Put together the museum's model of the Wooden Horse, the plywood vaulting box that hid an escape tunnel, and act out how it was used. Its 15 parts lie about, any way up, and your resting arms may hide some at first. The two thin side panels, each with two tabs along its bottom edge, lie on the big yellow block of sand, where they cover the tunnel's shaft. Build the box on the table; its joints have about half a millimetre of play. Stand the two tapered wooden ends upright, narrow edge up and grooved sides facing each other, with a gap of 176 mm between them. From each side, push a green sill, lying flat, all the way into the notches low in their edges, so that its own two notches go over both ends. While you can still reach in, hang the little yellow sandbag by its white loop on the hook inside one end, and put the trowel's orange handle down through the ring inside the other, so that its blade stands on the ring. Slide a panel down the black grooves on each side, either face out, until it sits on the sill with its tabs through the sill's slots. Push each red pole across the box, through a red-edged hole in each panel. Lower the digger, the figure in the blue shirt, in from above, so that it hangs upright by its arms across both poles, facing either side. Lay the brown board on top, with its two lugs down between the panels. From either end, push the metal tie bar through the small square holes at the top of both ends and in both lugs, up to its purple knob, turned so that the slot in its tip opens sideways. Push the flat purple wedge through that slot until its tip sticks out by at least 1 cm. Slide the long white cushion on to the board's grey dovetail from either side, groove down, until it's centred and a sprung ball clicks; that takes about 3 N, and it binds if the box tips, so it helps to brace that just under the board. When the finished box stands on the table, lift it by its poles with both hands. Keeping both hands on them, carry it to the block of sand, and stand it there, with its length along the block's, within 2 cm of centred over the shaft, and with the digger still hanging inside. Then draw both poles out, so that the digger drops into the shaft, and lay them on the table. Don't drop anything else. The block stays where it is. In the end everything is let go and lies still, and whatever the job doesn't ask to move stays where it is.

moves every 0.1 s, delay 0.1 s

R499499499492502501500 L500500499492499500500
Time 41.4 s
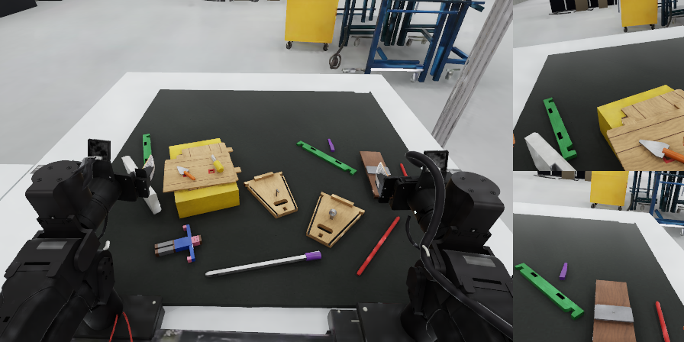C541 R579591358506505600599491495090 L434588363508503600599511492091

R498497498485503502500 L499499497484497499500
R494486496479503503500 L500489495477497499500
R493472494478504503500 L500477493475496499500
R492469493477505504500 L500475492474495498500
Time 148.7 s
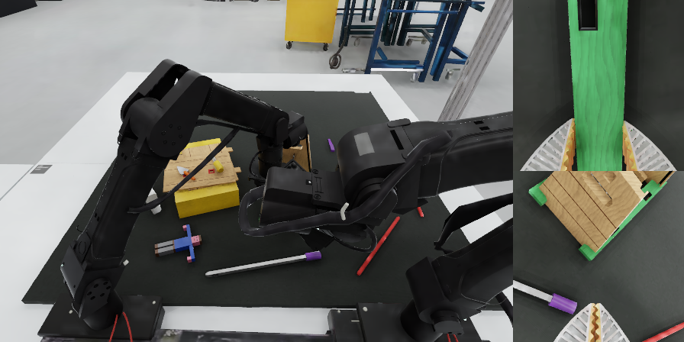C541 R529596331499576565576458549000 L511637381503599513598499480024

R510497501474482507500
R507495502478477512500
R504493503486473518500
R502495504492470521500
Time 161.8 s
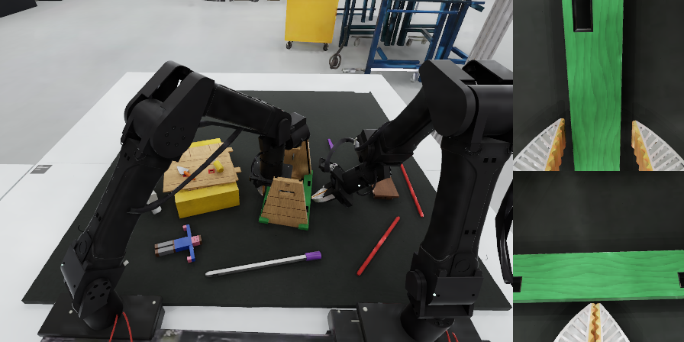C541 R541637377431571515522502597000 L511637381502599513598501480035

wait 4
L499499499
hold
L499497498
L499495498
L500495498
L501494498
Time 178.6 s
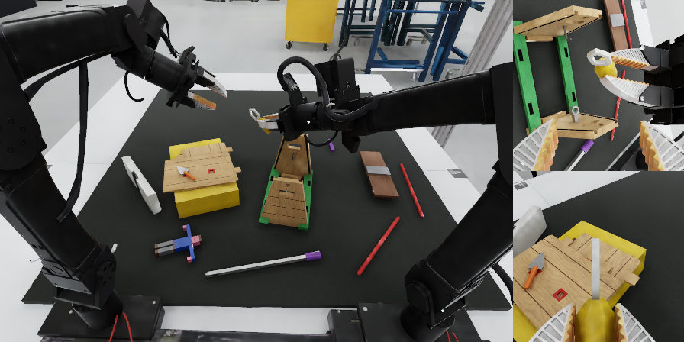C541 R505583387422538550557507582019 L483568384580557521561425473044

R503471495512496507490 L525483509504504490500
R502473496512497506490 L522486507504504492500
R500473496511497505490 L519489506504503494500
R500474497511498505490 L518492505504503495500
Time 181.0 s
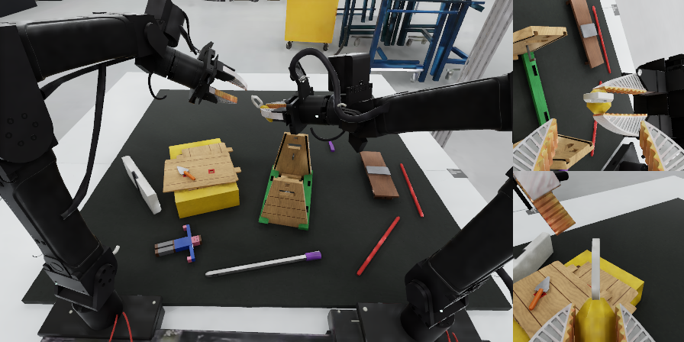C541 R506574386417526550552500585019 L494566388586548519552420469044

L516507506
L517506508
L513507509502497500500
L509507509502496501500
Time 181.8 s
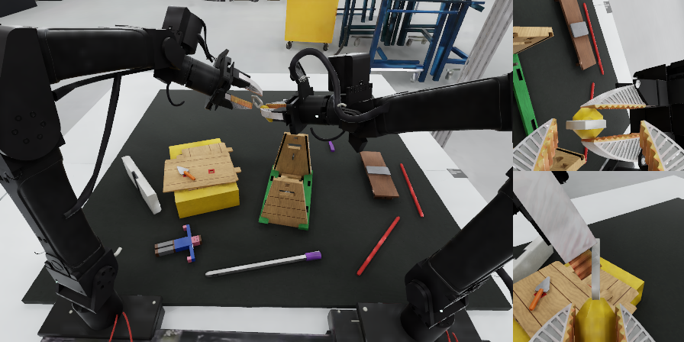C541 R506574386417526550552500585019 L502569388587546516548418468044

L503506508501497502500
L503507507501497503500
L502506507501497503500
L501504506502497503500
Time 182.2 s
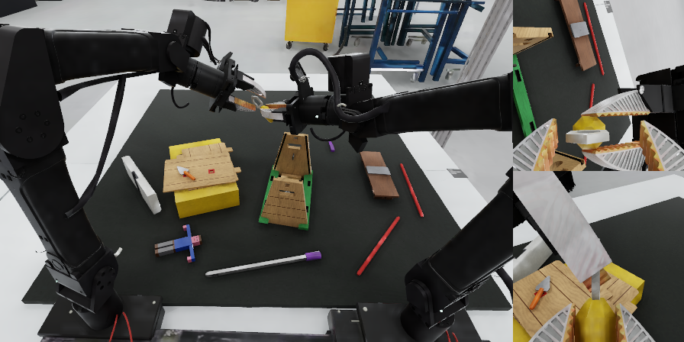C541 R506574386417526550552501585019 L504571388587546516549418469044

L499502507502497502500
L498501507502496502500
L498501507502496502500
L497502507502496502500
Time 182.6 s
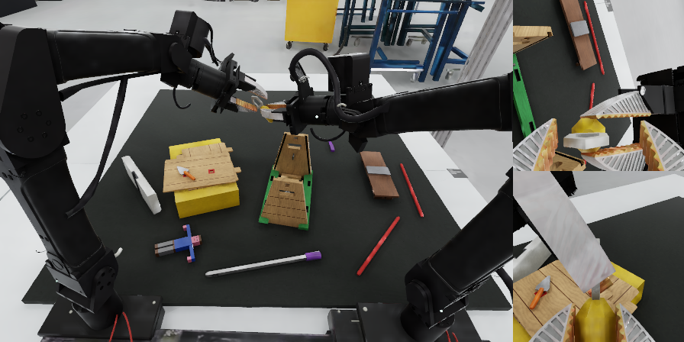C541 R506574386417526550552501585019 L505571388587546516549418469044

L498502505502497502500
L498501504
L499500502
hold
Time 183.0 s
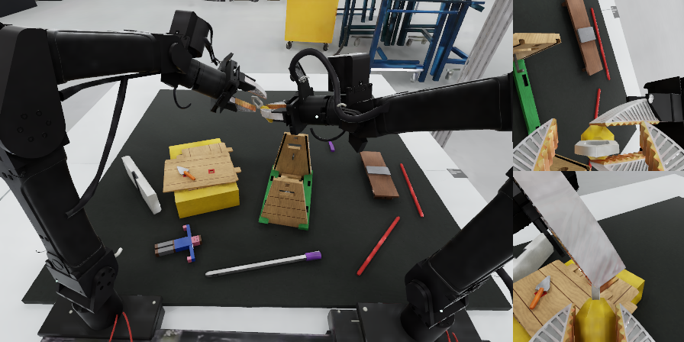C541 R506574386417526550552501585019 L504572390586547519551420469044

hold
hold
hold
L500499499500501500460
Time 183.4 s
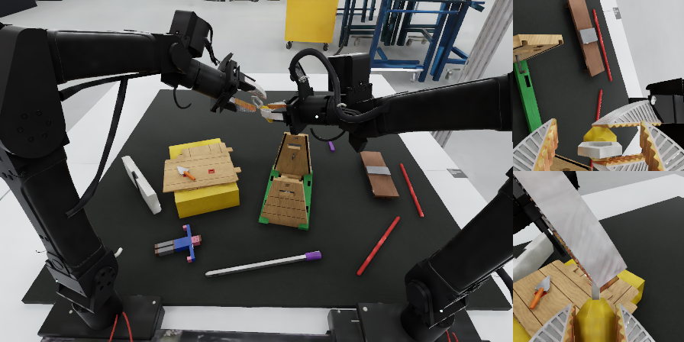C541 R506574386417526550552501585019 L504572390586548520552420469044

L500498499500501500460
L500499499500501500477
L500499499500501500482
L500499499500501500482
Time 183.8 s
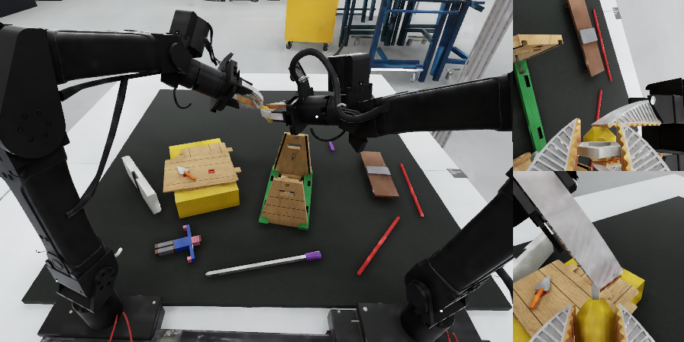C541 R506574386417526550552501585019 L504572390586548520552420469019

L500499499500500500482
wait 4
R500500500500499500537
R500501499500499500537
R506500495500499499529
R513499492
R521496487
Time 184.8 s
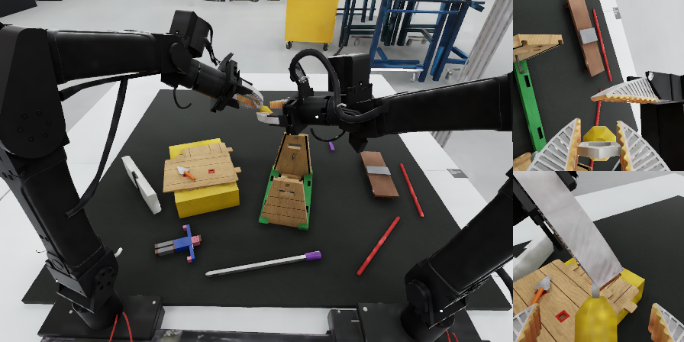C541 R507575386418527550552501585055 L504572390586548520552420469019

R524491482
R523490480501497500500
R521491479501496500500
R515494483500496500500 L500499501
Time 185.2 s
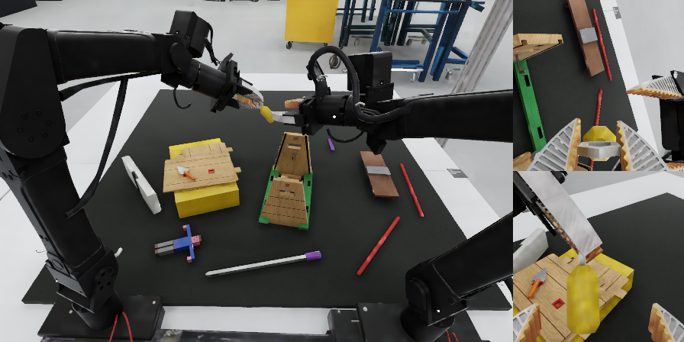C541 R515572383419526553555501583055 L504572390586548519552420469019

R510496486500495500500 L499500502501499500490
R514504486497498503535 L502509504503497506490
R521513485494502506535 L506518505506494511490
R528521483492505509519 L509526505508492515490
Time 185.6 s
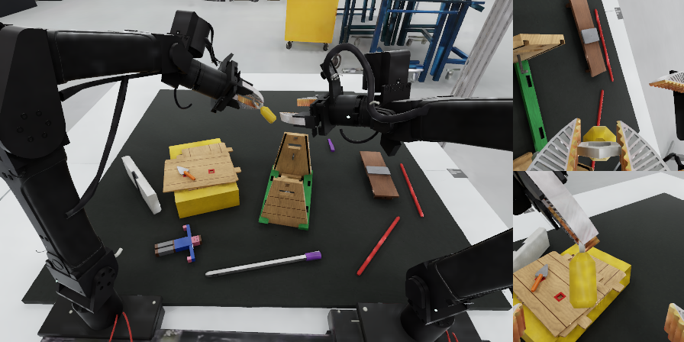C541 R521572380420526554556503582080 L505573390584549521553421469019

R529519484492506511500 L509532505508491517490
R525511487494505511500 L505532508508491517490
R524508488494505511500 L504531511509490517490
R525509487494505512500 L505533512510490517490
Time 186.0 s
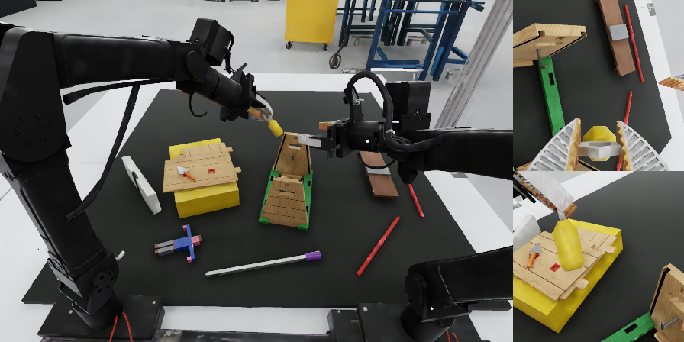C541 R532582375424528559565518574089 L509579388575560527566432469019

R524511487494505511500 L506535511509491516490
R524513486494505511500 L506538511509490517490
R524513487494505511500 L505537513509490518490
R524512487495504510500 L505534513509490517490
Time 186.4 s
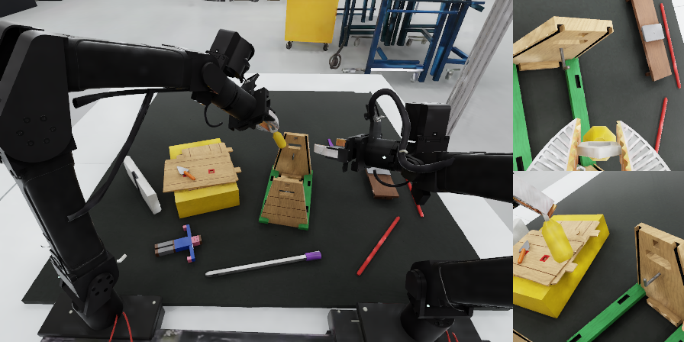C541 R542589372429528565570531564089 L513587387563569535577445468019

R524514487494504510500 L506535513510489518490
R525514487494504510500 L507535513511488518490
R518511488495503508500 L505528513510489515490
R513507490497501507500 L506529513510489516490
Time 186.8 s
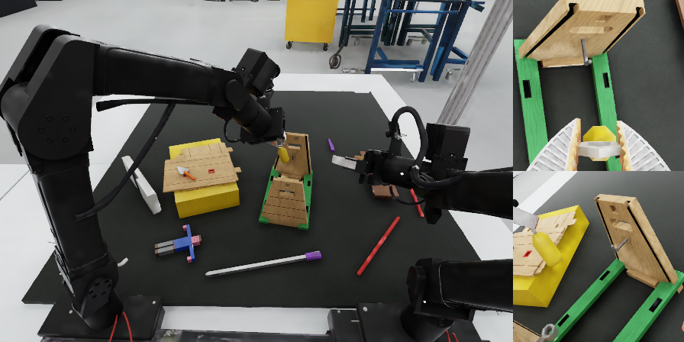C541 R553597369434528570574543552089 L517598386549577541587462469019

R509504492499500505500 L506529514511488516490
R505502494500499504500 L510529514511488516490
R500500495500498503500 L512525513511488515490
R496497496501496502500 L510518515511488513490
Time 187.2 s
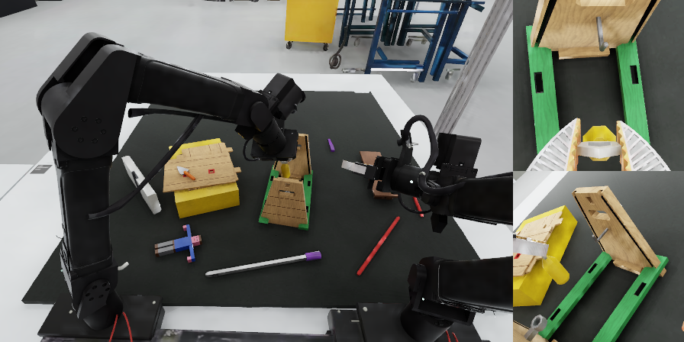C541 R557599368437528572575548546089 L521609385532582548593480471019

R496496497502496502500 L506515514511489512490
R496496497502496502500 L502515513509490511490
R497497497502497502500 L501516512507491511490
R497497498501497501500 L499514517506492509490
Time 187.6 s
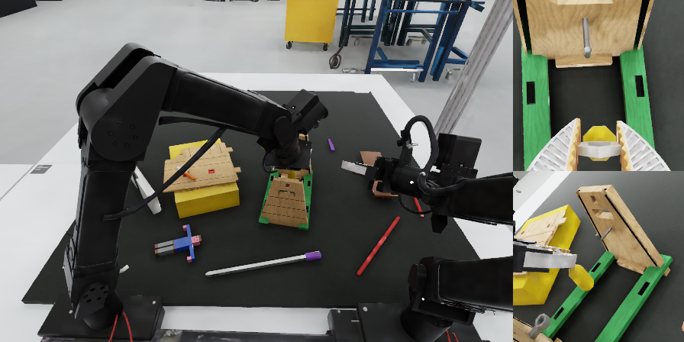C541 R557599367436528571574548547089 L525613386523581555596491473019

R498498499 L498511520505493507490
L496508518504494505490
L496506518503495504490
L495505517502496503490
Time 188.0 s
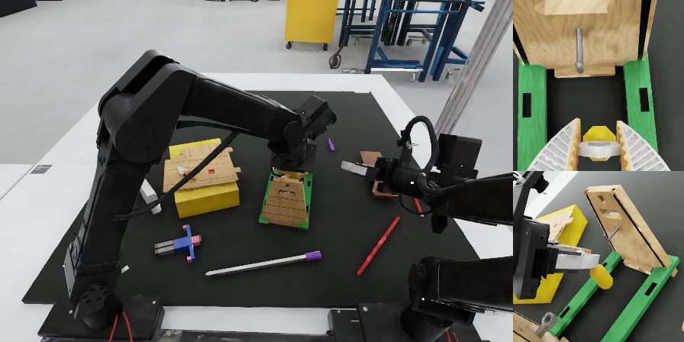C541 R556599367434526570572549550089 L528617388517580558597497476019

L495506517502496503490
L494507518502496503490
L493507518502496504490
L494507518502496504490
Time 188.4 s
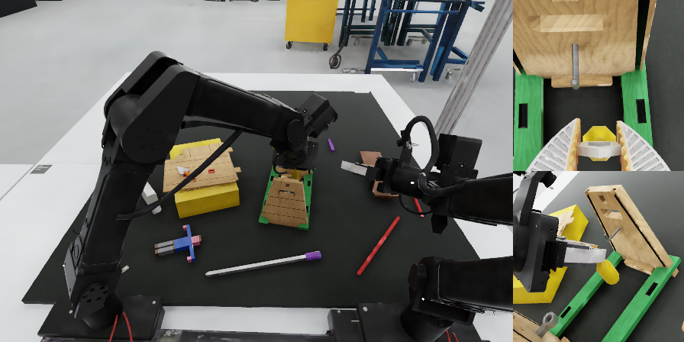C541 R556599367434526570572549550089 L529617391517579558597496477019

L493506515501497504490
L492506512501497504490
L491507510501497504490
L492507509501498504490
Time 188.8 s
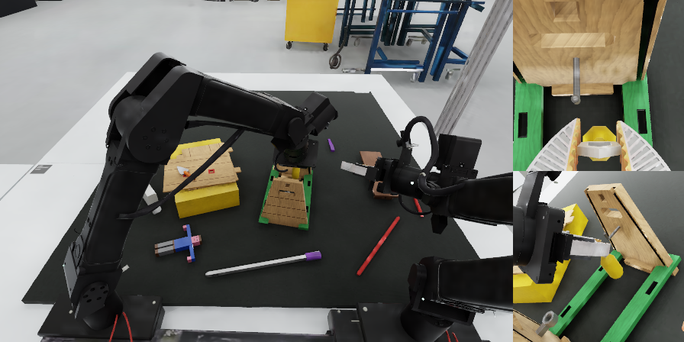C541 R556599367433526570572549549089 L529617393517579559597496478019

L493507509501498504490
L493507509501498504490
L493506508501498503490
L494503506502498503490
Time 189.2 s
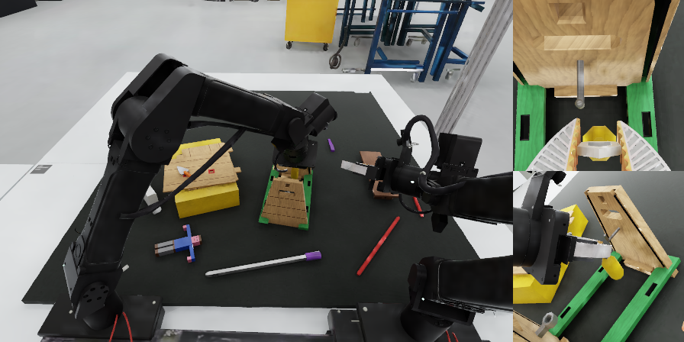C541 R556598367433526570572549550089 L528618394515580558598497478020

L496500504
hold
hold
hold
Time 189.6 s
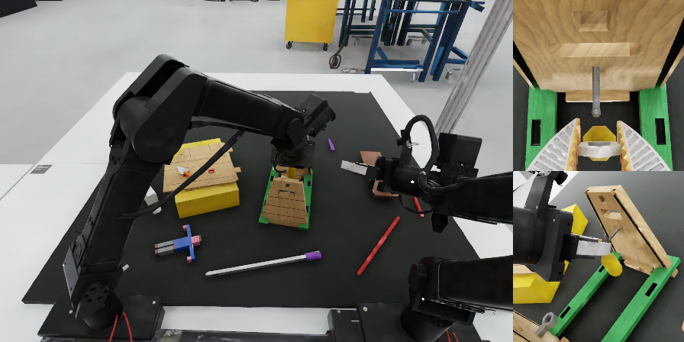C541 R556598367433526570572549550089 L527618395513579560598500480019

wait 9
L501499501
L501499503
L501499504
L501500505
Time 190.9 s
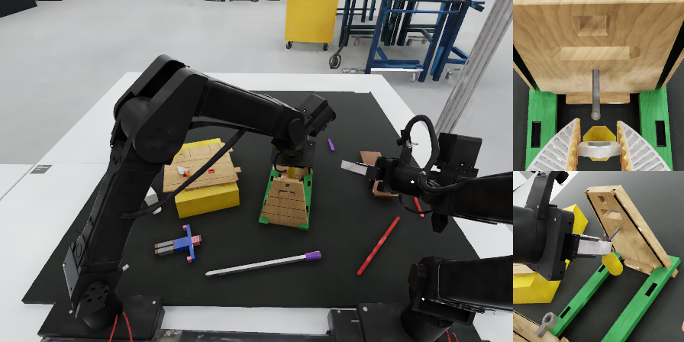C541 R556598367433526570572549550089 L527618395513579560598500480019

L500500505
L499500505
L497501503
L497501502
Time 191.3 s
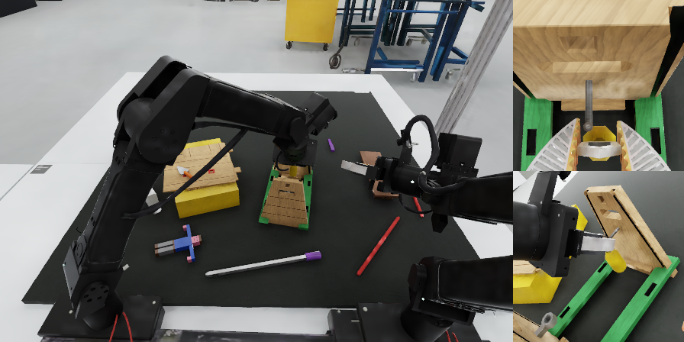C541 R556598367434527570572549550089 L528618397513578561598499480019

L497502501
L497501501
L497501501
L498501500
